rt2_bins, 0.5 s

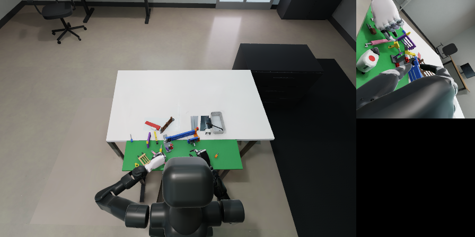R 369 -66 157, 51 83 -21, 59 -17 79, 15, tips 2 94 165, 2 130 184, -10 96 122, -27 101 119, -48 106 117. L 422 136 61, 95 -5 -32, -5 -100 1, 21, tips -4 103 163, -3 146 171, 7 110 114, 24 113 115, 42 111 114. Camera -88 40 1249, 56 -3 -83, -4 -100 1

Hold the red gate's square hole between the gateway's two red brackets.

0 128 128 128 128 128 128 199 128 128 128 128 128 128 128 128 128 128 128 128 128 128 128 184 140 150 115 170 189 86 127 117 130 127 141 130 128 128 128 128 128 128 128 128 128
